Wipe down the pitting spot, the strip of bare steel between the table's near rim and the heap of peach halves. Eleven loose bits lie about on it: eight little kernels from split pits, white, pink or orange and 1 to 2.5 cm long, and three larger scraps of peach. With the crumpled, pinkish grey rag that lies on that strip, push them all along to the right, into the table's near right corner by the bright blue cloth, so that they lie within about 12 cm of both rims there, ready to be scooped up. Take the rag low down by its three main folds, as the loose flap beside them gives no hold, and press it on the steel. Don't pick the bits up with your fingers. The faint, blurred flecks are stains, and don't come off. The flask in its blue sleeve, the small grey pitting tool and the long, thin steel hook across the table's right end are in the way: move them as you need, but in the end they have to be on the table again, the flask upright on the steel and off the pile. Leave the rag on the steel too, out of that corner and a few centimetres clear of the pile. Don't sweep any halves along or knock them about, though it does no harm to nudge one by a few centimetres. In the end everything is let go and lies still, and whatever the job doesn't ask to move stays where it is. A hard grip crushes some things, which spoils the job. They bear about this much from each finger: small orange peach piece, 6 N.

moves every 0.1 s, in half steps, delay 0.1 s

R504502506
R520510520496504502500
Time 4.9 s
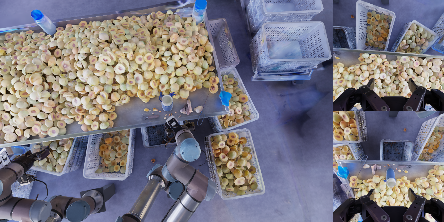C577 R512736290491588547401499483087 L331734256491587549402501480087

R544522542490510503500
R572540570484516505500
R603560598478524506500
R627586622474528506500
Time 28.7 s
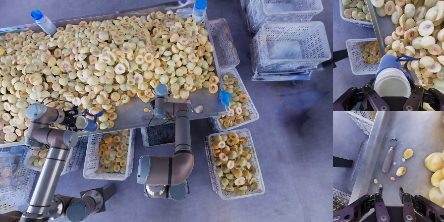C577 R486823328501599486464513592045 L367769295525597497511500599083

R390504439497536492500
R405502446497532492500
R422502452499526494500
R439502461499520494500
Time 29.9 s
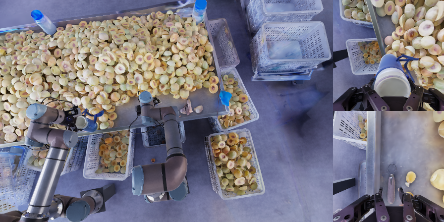C577 R467823318502599484485516598045 L367769295525597497511500599083

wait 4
R496524498
R492566495500504500500
R487588491500506498500
R489580489500506498500
R493558491
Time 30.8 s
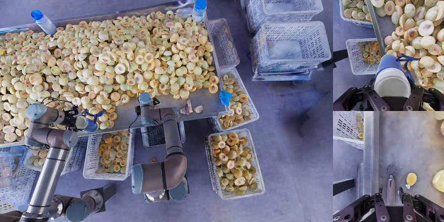C577 R466830317502599485486516598045 L367769295525597497511500599083

R497536492
R500520496
R500512496
R500506498
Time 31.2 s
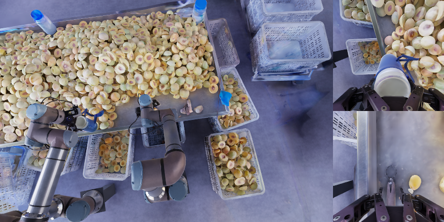C577 R466834317503599485488515598045 L367769295525597497511500599083

hold
hold
hold
hold
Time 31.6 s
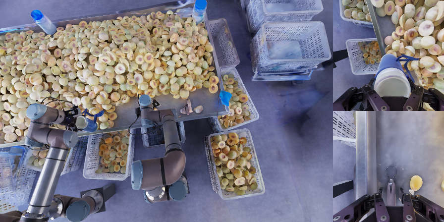C577 R466835316503599484488516598045 L367769295525597497511500599083

hold
R500498500500500500460
R500498502500500500460
R500498502500500500460
hold
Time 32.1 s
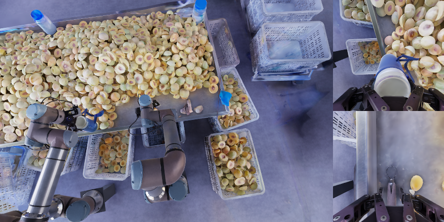C577 R466835316503599484488516598033 L367769295525597497511500599083

R500498502500500500466
R500500500500500500478
R500500500500500500478
R500500500500500500478
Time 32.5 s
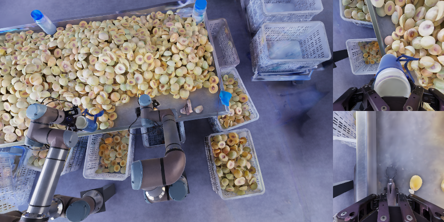C577 R466834316503599484488516598022 L367769295525597497511500599083

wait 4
R502490504
R505478508502500502490
R507468511
R507460515
R507456517504500502490
R507454517
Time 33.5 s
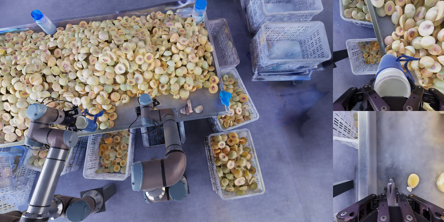C577 R466831318502599485487515598022 L367769295525597497511500599083

R505460516
R512470521506500501490
R516482529508500501490
R521490534510500501490
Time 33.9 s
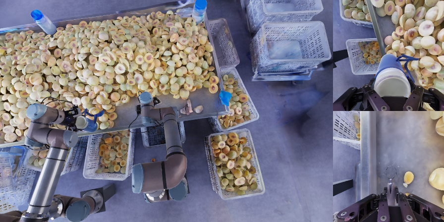C577 R467826320502599487487514598022 L367769295525597497511500599083

R525494540512500501490
R528496542512500501490
R530498542512500501490
R530500542512498501490
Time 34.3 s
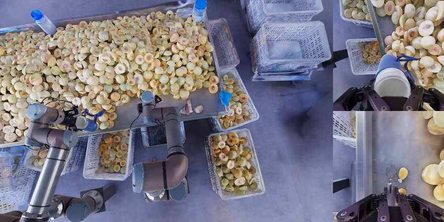C577 R471825325501600492487508599022 L367769295525597497511500599083

R523502532510498501490
R523504532510498501490
R523504532510500501490
R525504534510500501490
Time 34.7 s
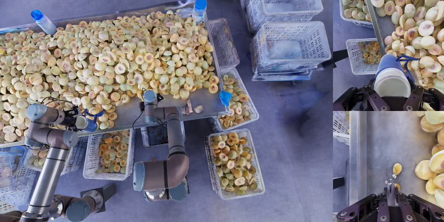C577 R474825329501600497486503599022 L367769295525597497511500599083

R527504538510500503490
R529504538510500503490
R529504540510498503490
R529504540512498503490
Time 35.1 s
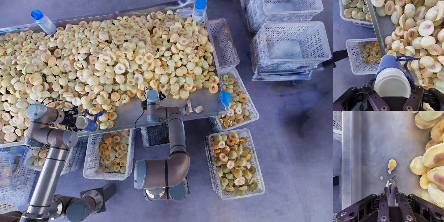C577 R477825334500600501486499599022 L367769295525597497511500599083

R523504530508498501490
R523504530510500501490
R523506532510500501490
R525506534510500501490
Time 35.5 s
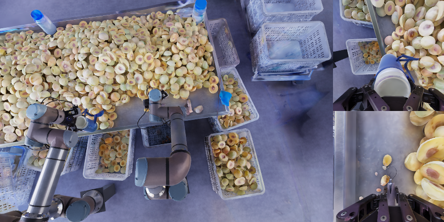C577 R480825338499600506486494599022 L367769295525597497511500599083

R527506538510500501490
R527506540510500501490
R527504540512500503490
R528504542512498503490
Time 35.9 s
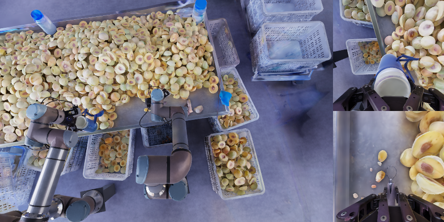C577 R483825343499599510486490598022 L367769295525597497511500599083

R523502532510498501490
R520512528506498501490
R516522527
R516530527
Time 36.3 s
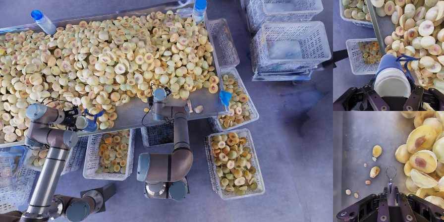C577 R486826346498599514485486598022 L367769295525597497511500599083

R514534529502500500490
R514536529
R512534521
R507532515
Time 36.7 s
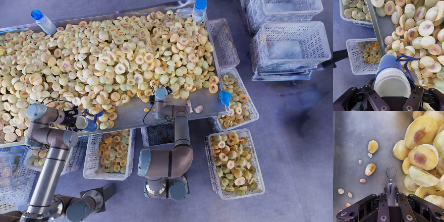C577 R487830350498599515485485598022 L367769295525597497511500599083

R505528508
R502524504
R502518502
R502516500
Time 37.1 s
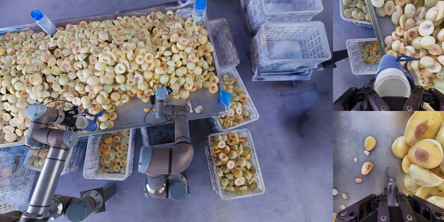C577 R488833351498599515485485598022 L367769295525597497511500599083

R502512498500500500514
R502510498500500500512
R500506498500500500512
R500506498500500500512
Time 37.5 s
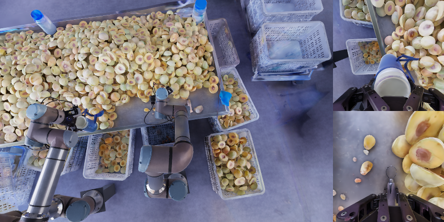C577 R488834351498599515485484598023 L367769295525597497511500599083

R500504498500500500510
hold
hold
hold
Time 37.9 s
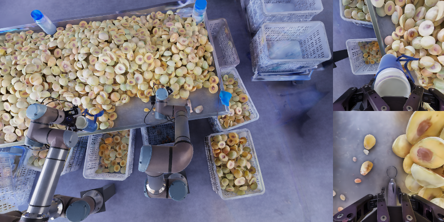C577 R488834351498599515485484598034 L367769295525597497511500599083

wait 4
R502488498
R501476494
R503464490
R503456488
R505454486
